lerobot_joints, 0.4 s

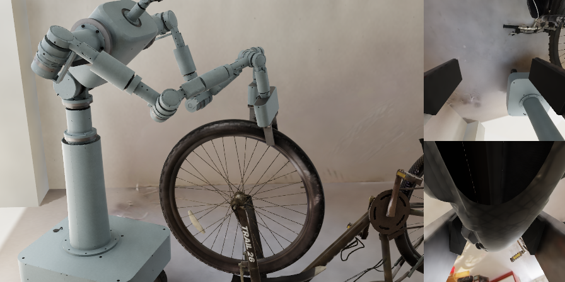R joints 10 104 -145 62 36 -90 60, 621 12 954, 14 21 -97, 3 98 22, 48. L joints -156 -89 102 -113 -7 133 -16, 450 405 887, -1 0 -100, 1 -100 0, 88. Camera 1006 -1674 1570, -32 88 -34, 94 35 0
{"right_j1.pos": 10.1, "right_j2.pos": 104.3, "right_j3.pos": -144.6, "right_j4.pos": 62.3, "right_j5.pos": 36.4, "right_j6.pos": -90.0, "right_j7.pos": 60.1, "right_grip.pos": 55, "left_j1.pos": -155.9, "left_j2.pos": -89.4, "left_j3.pos": 102.1, "left_j4.pos": -112.7, "left_j5.pos": -6.8, "left_j6.pos": 132.6, "left_j7.pos": -16.3, "left_grip.pos": 100}

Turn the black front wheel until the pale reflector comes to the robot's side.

{"right_j1.pos": 11.0, "right_j2.pos": 104.8, "right_j3.pos": -144.5, "right_j4.pos": 59.8, "right_j5.pos": 37.1, "right_j6.pos": -89.3, "right_j7.pos": 59.3, "right_grip.pos": 52, "left_j1.pos": -155.9, "left_j2.pos": -89.4, "left_j3.pos": 102.1, "left_j4.pos": -112.7, "left_j5.pos": -6.8, "left_j6.pos": 132.6, "left_j7.pos": -16.3, "left_grip.pos": 99}
